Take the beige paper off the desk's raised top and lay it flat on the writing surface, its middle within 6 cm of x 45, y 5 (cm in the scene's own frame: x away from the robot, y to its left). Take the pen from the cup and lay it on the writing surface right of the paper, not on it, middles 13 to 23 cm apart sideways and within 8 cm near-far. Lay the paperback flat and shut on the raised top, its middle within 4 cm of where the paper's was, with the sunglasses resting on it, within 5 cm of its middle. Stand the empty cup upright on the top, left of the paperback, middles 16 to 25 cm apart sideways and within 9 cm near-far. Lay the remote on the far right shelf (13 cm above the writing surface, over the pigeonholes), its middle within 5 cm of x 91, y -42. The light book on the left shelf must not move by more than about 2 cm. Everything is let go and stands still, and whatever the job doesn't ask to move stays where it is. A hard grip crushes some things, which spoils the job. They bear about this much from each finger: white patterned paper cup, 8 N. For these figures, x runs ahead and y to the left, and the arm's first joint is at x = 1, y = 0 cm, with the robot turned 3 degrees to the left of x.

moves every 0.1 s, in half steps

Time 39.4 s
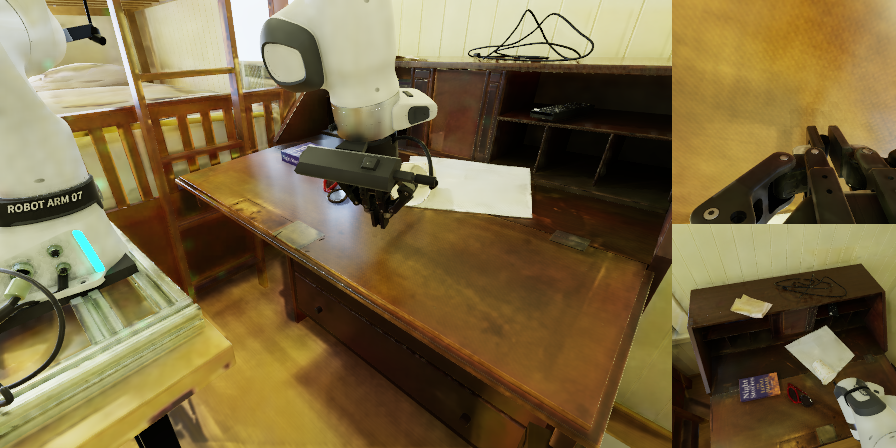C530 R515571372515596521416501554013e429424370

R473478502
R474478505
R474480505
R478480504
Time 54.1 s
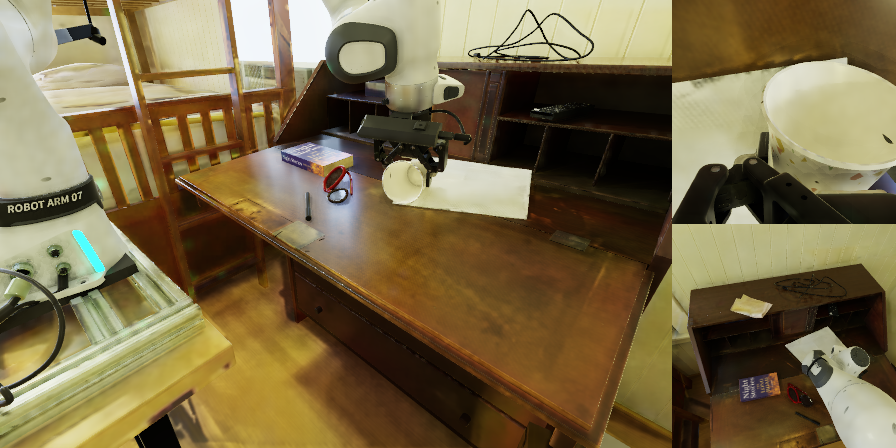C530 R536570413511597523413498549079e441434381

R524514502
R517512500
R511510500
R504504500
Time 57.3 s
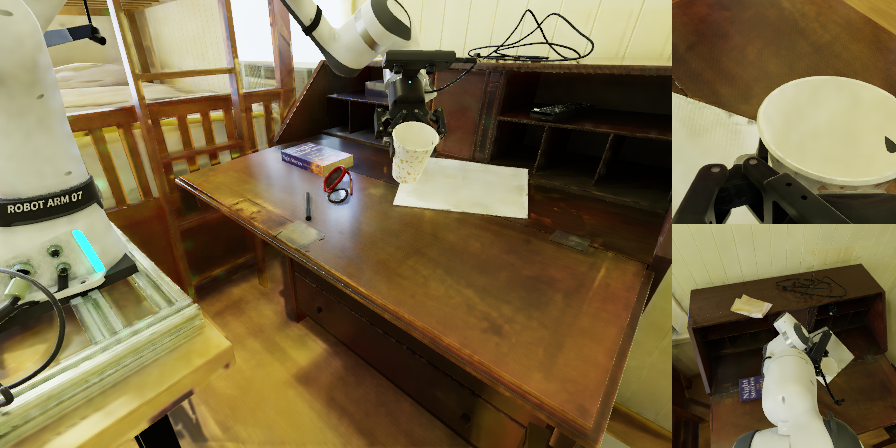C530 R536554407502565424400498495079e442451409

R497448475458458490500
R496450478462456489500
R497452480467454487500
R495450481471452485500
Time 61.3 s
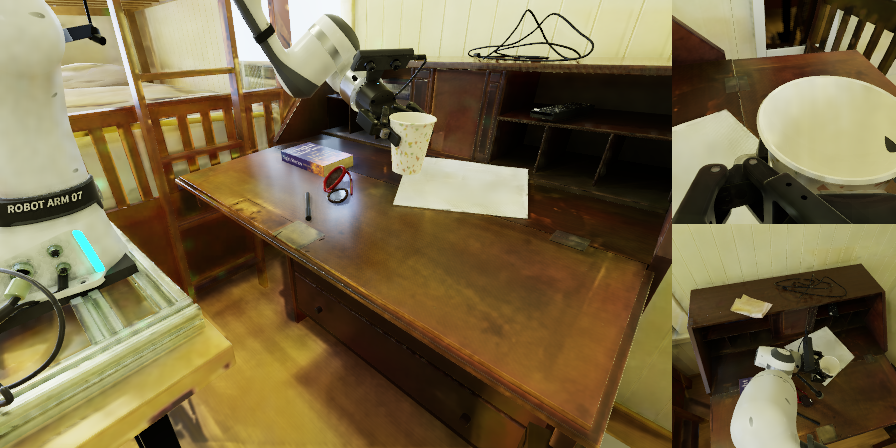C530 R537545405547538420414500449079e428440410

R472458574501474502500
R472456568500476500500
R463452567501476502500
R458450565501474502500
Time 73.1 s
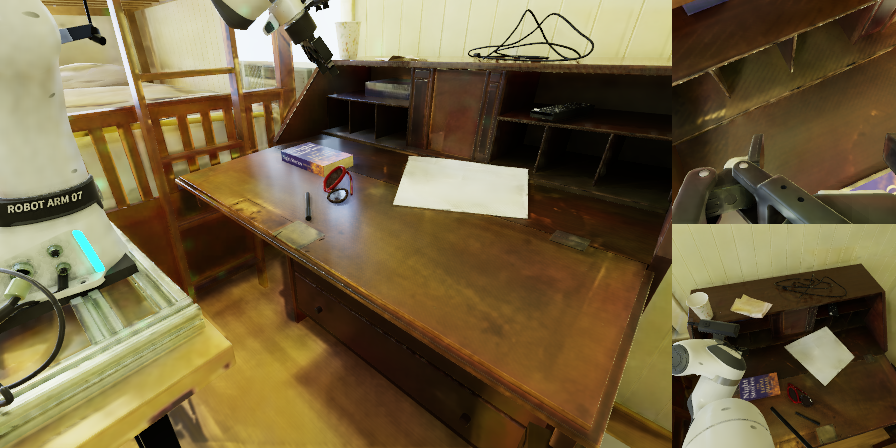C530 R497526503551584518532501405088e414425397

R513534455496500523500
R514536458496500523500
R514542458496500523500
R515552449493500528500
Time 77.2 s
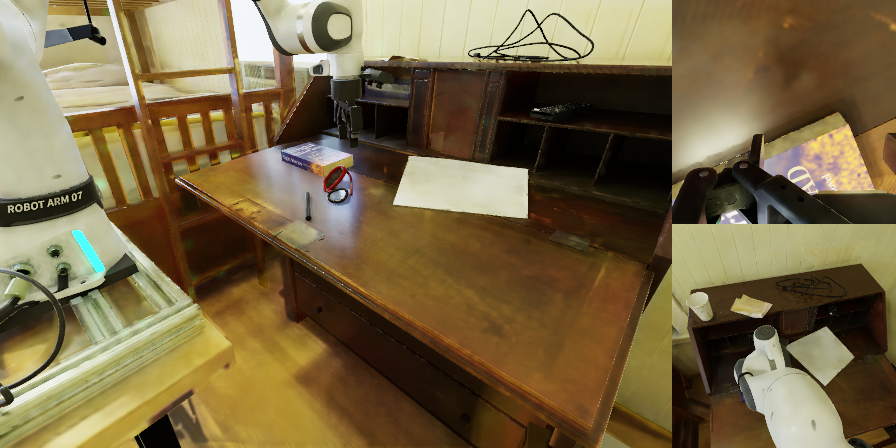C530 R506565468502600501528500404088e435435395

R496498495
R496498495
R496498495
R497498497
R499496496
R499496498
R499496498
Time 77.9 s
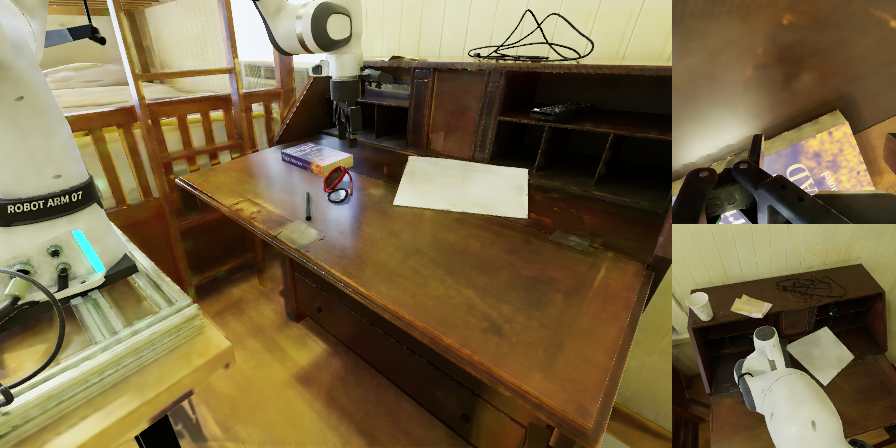C530 R505565468502600501528500404088e435435395

hold
hold
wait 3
R501524502
R499548503
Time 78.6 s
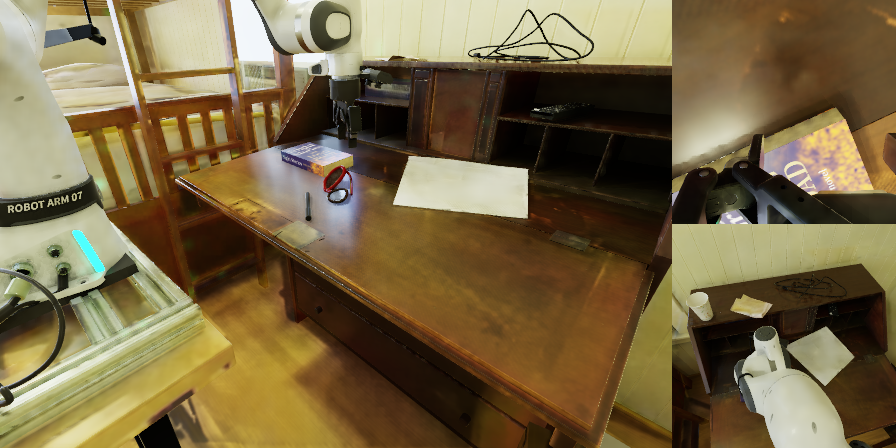C530 R505565467502600501528500404088e435435395

R499566503500498500500
R501578508
R504568511
R509554514
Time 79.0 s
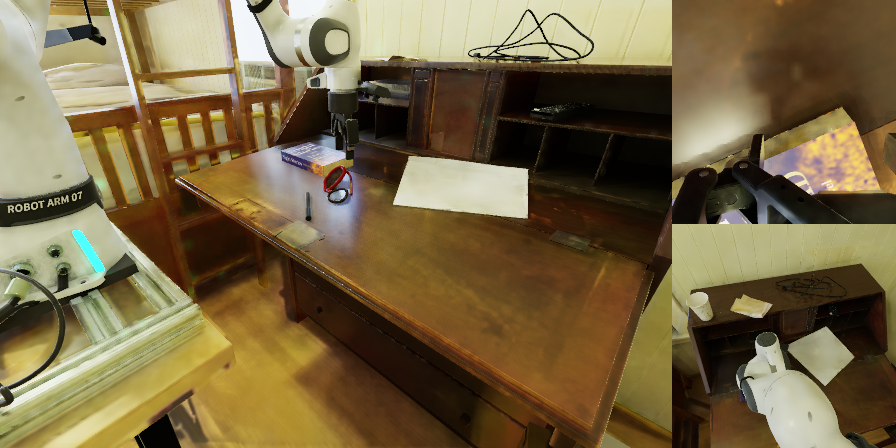C530 R503573466501600500528500404088e437437397

R499534513
R488522515499498498500e511510502
R475514520e507506502
R464512524
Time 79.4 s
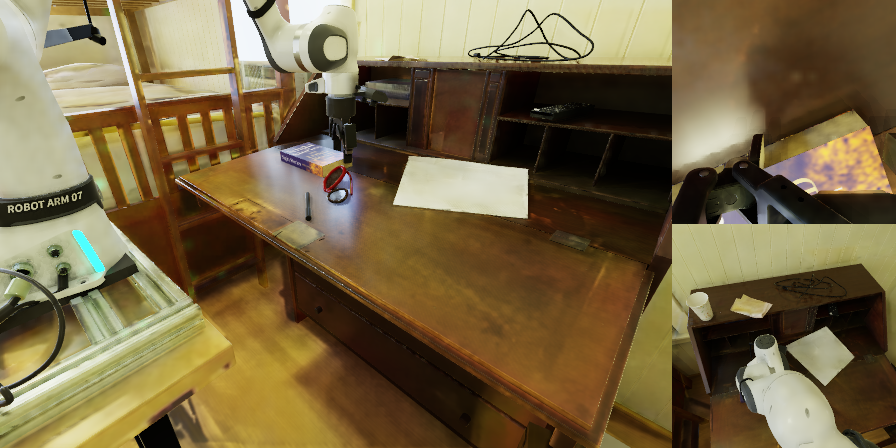C530 R501575467500600500529500404088e437438397

R445512531500500500500
R432510534
R421508540500500500500
R414506545
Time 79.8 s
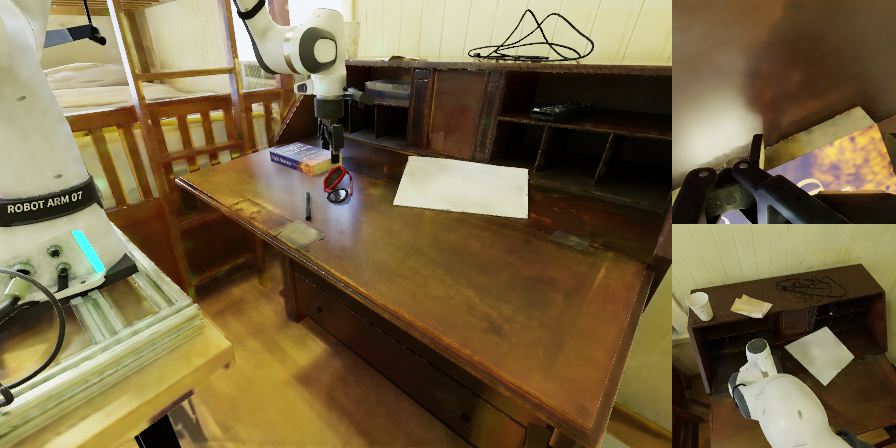C530 R492576471498600500530500404088e436438399

R418504554499492498500
R423502563501486497500
R431500568500478496500
R435502571500474496500
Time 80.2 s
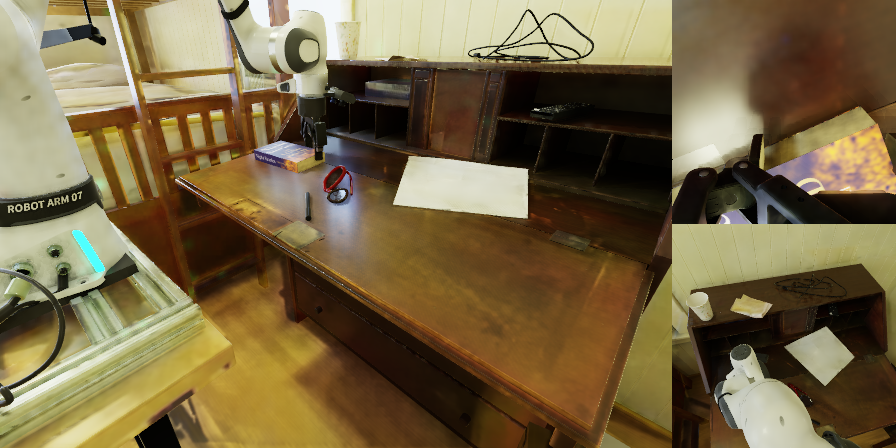C530 R480576479498600500537500407088e433437401

R434504569500472496500
R434504569501470497500
R436506569501468497500
R435508567499466498500
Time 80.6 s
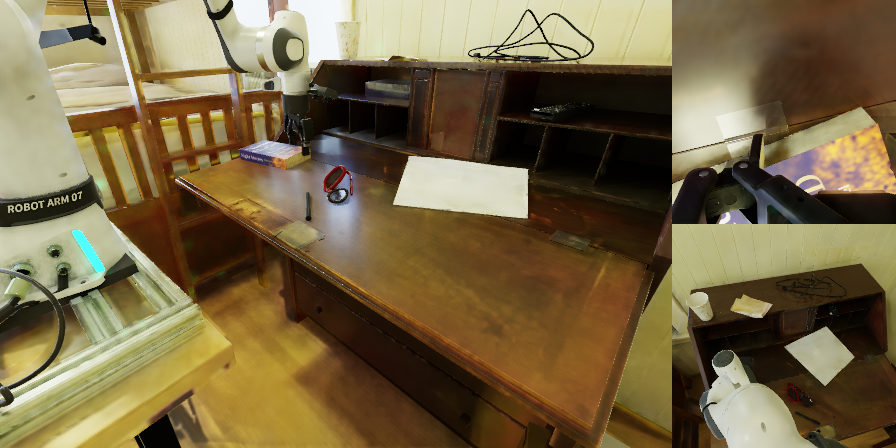C530 R469575488499600500551501414088e430437404

R434510565499466498500
R430512564500466500500
R427514563500466500500
R427514561500466500500
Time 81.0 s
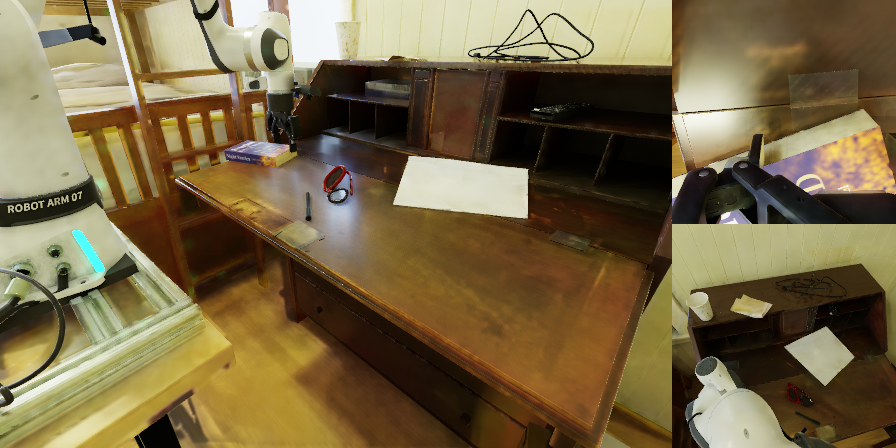C530 R458575495499600500564501423088e427437406

R440514552497472499500
R452514543497476499500
R474512533498484501500e518522515
R490510525498490501500e522522509
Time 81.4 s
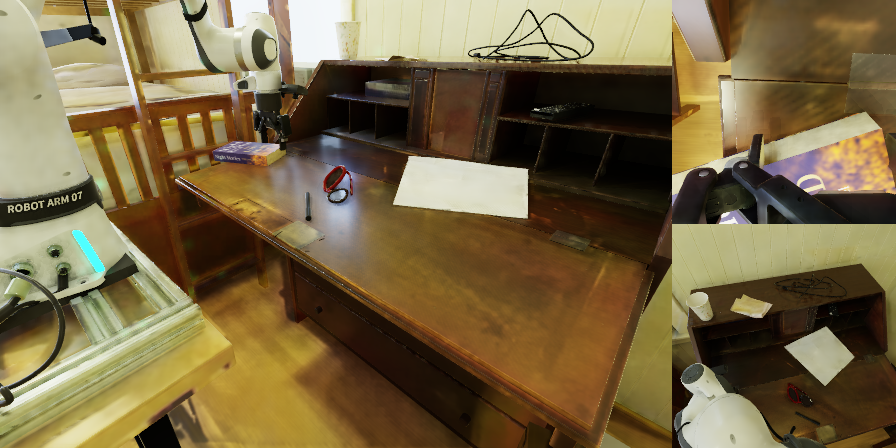C530 R450575498500600500572500431088e426437408

R509494524
R520478525
R528434528
R534396528
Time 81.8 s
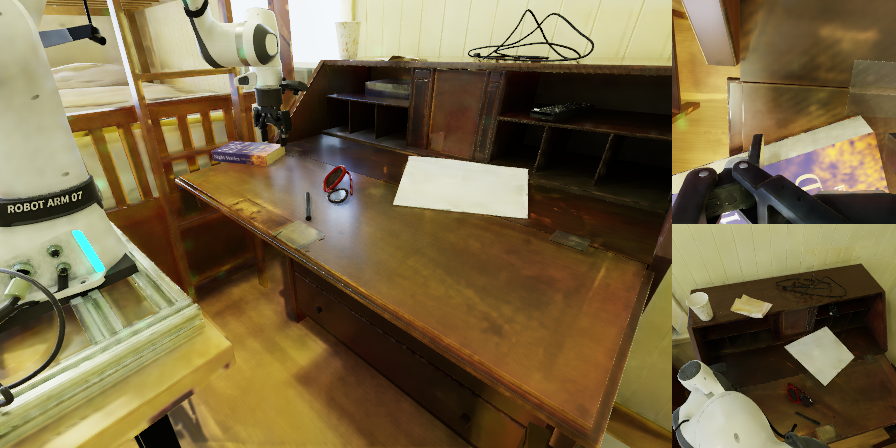C530 R451571500499600499573500432088e426437407

R530362523
R526342518
R517380511e485466459
R508426505e497482474
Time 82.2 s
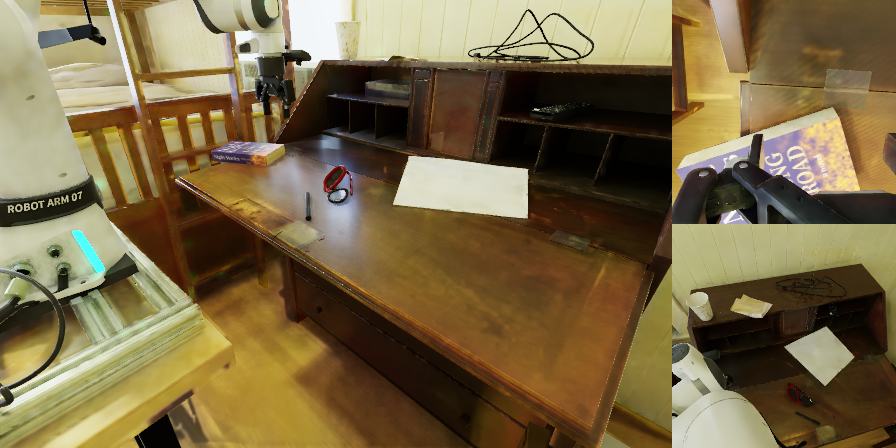C530 R454551503500600500574500432088e423431402

R505472502
R505498502
R508506504
R506506504
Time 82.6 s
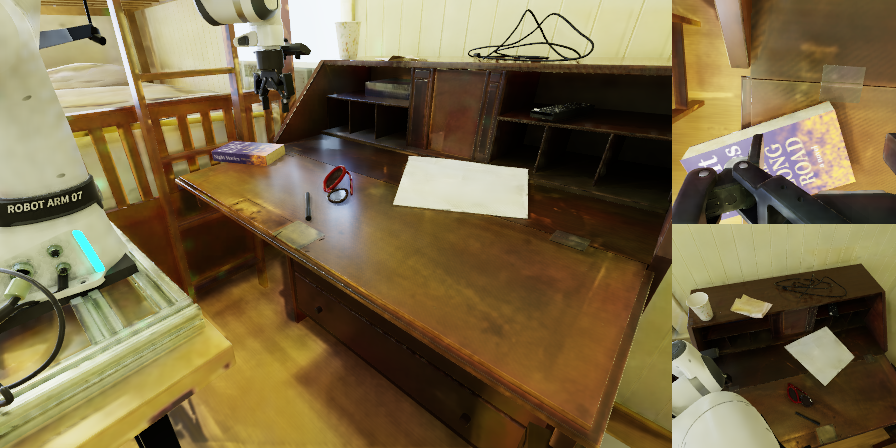C530 R454549502500600499574500432088e422430400

R507504506
R505502509
R505500509
R505498509
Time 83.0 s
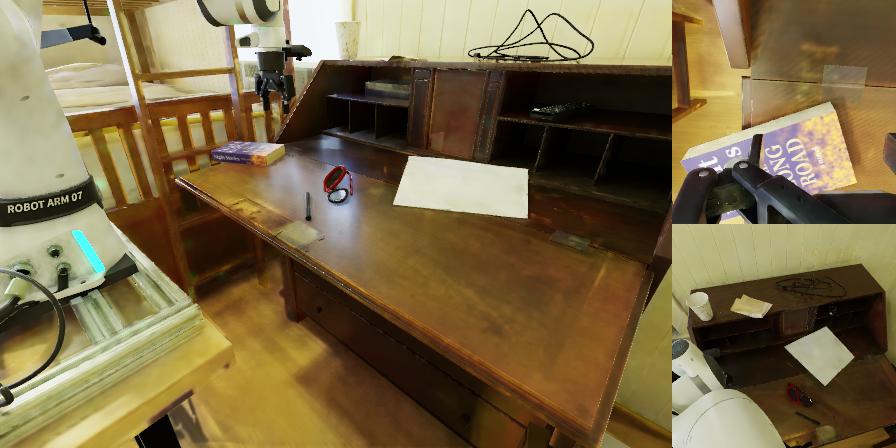C530 R454550502499600499573501432088e424431400

R505498507
R503500503
hold
hold
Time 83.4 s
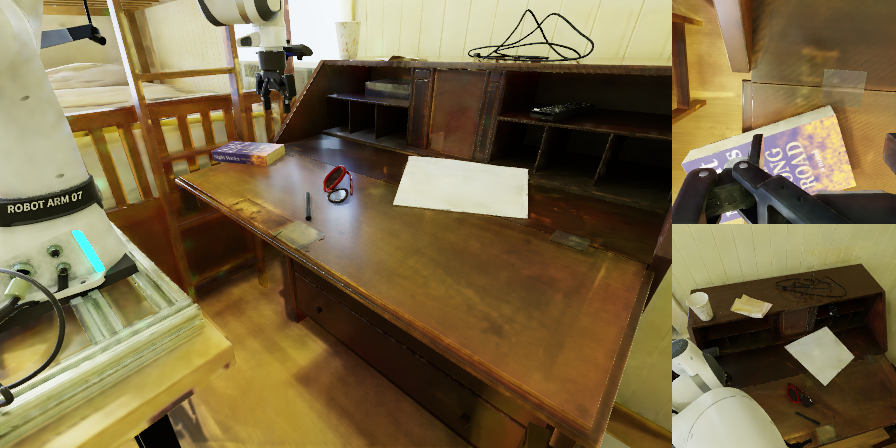C530 R455550503499600499574500432088e424431401

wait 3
R499500498501502497500e497498499
R504498499501504497500e497498499
R508498497500508496500e497498497
R516496496502512493500e499496496
R524496495501514491500e499496496
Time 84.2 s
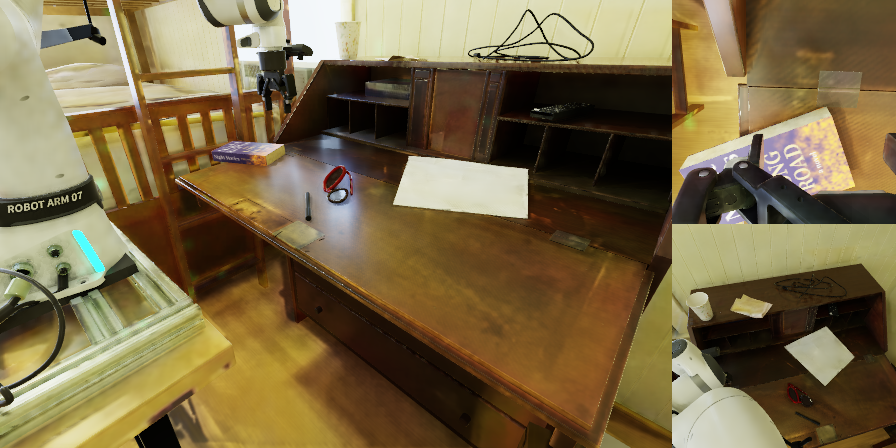C530 R456550503501600499571498430088e424431401

R530494495502518489500e500496494
R537492497504522488500e500496494
R544490497505526485500e501496491
R549486499506528483500e501496491
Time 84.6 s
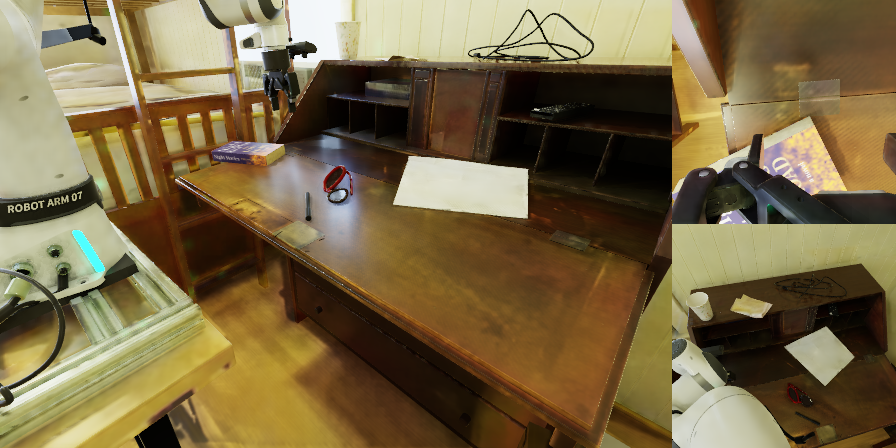C530 R460549502506600498564494424088e425431400

R553484499508532482500e502494489
R554482501511534479500e502494489
R556482501513536478500e501494487
R558480502515538477500e501494487
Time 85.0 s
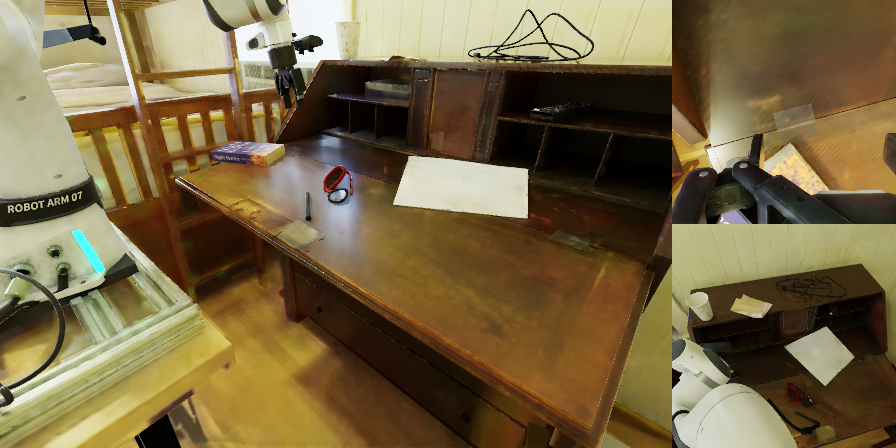C530 R470547501518598498548489413088e426431399

R560478501517540477500e501494487
R562476500519540476500e501492485
R562474500523542476500e501492485
R562470500525542476500e500492483
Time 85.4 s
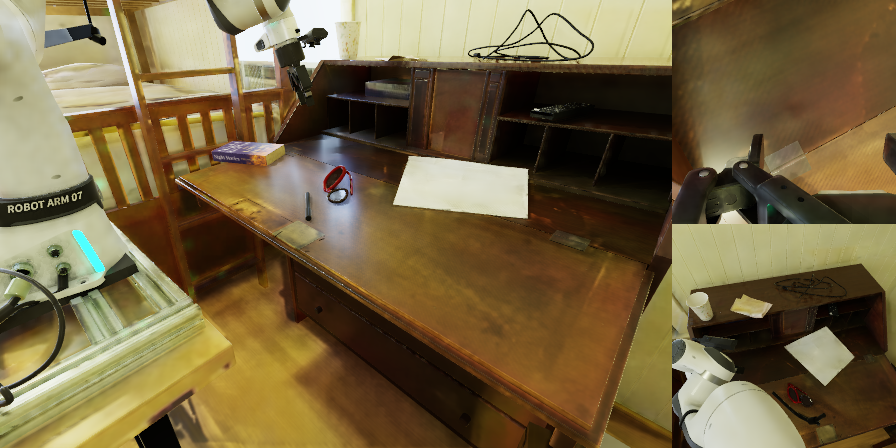C530 R480544500530595499527491404088e427431398

R564468500527542475500e500490483
R562466500529542474500e498490484
R562464500531542476500e497490482
R559462499533542475500e497490482
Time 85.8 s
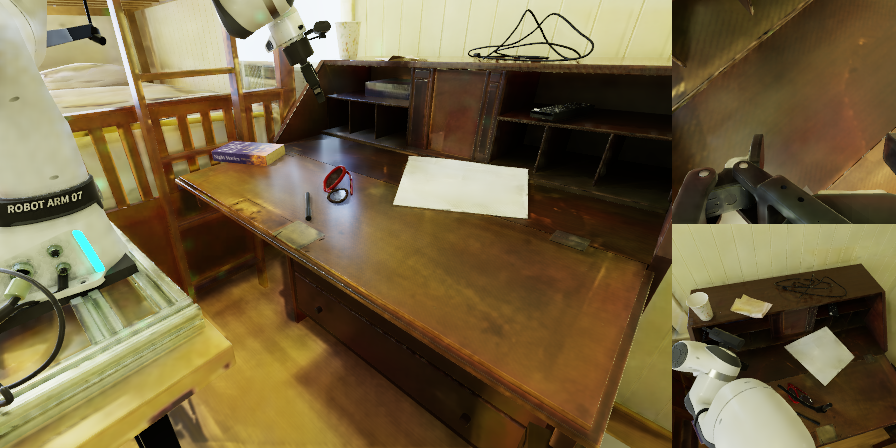C530 R491541500543590502504501400088e428431396

R558458500536542476500e497488480
R555458499538540477500e495488481
R553456499541538478500e495488481
R551456498543536478500e495488481
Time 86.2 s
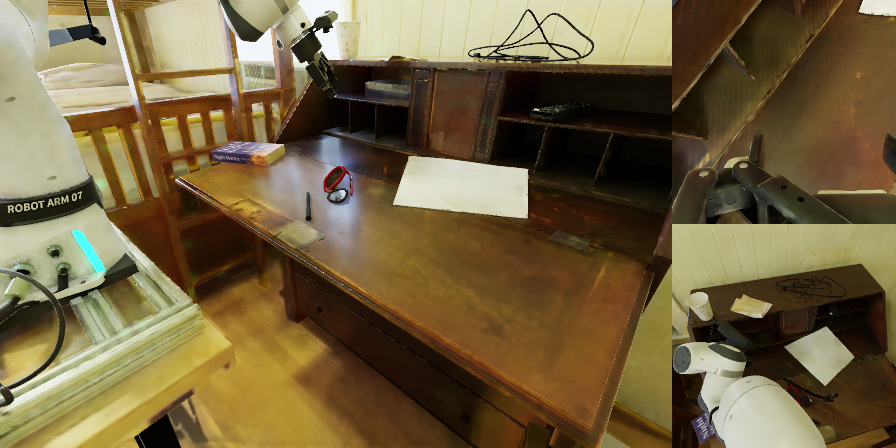C530 R501535499555583506483518403088e429431395

R546456498544536480500e494488479
R542458497544534481500e492488479
R537458497545532483500e492486479
R535458498546528485500e492486479
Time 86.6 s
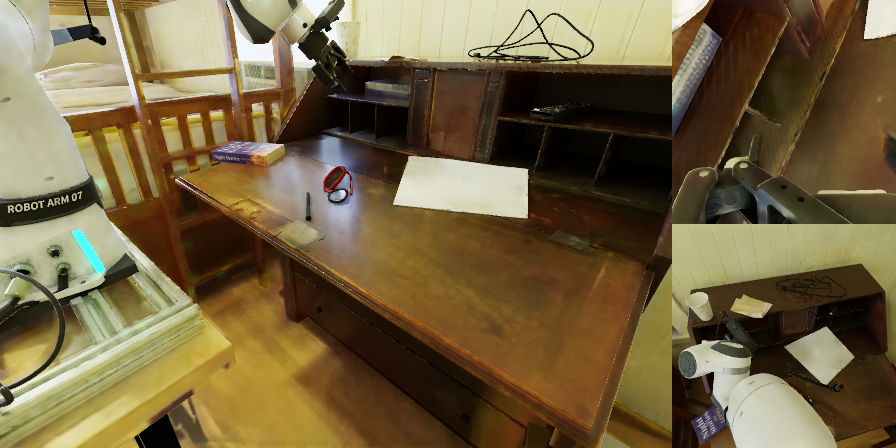C530 R510530499566574511469540414088e430431393

R533458496546526487500e492486479
R528460496547524489500e490486480
R526462495545522490500e490486480
R521464494545520490500e489486483
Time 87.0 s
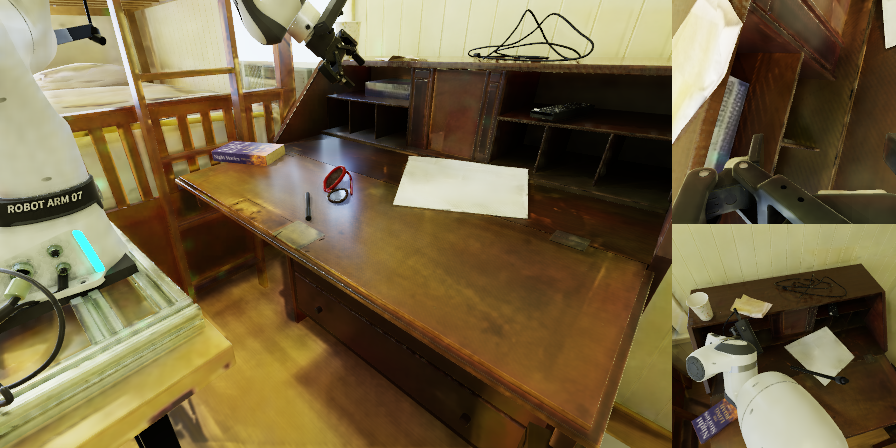C530 R517525499573566516461560430088e431430391

R517466494544518492500e489486483
R513468495543516495500e489486483
R511470494541514495500e489486481
R508472493539510496500e489486483
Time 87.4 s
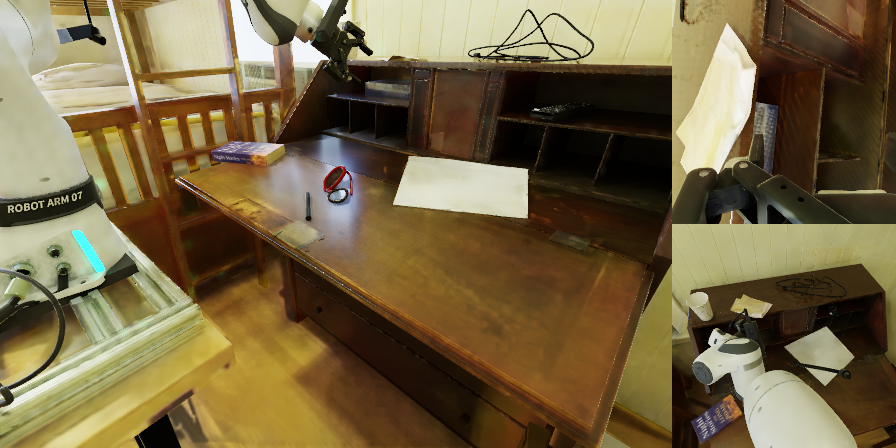C530 R522520499579558521458575449088e432430390

R505474492538508499500e487486483
R503478490536508499500e487486483
R500480489532506501500e486486484
R497482491530506502500e486486486
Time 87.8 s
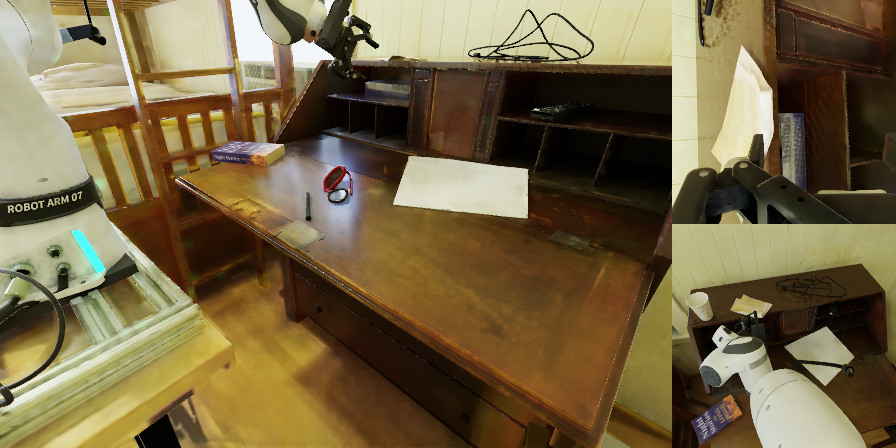C530 R526517499581552526458584465088e432430388

R492484490527504503500e484486487
R490484491524502502500e484486487
R490486491522500502500e484486487
R488490490518500502500e484486487
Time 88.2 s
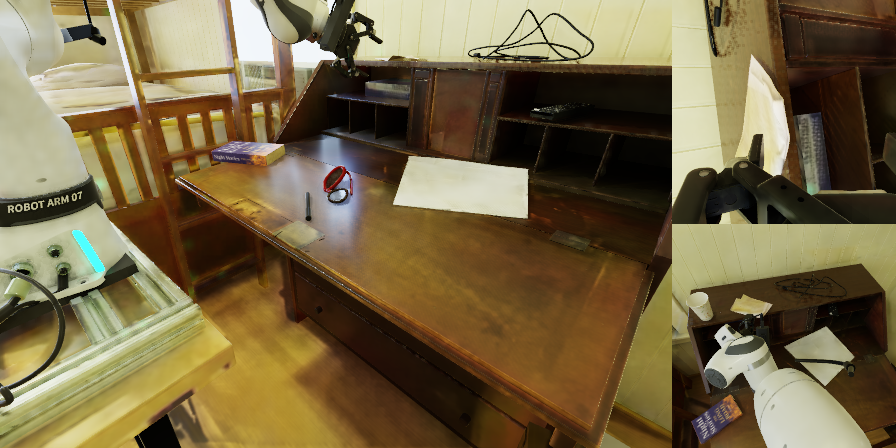C530 R528515499583548530457588478088e432430387

R487492488514500503500e483486489
R483494489510498503500e483486489
R481498490508496504500e484486491
R479498491503496503500e482486492
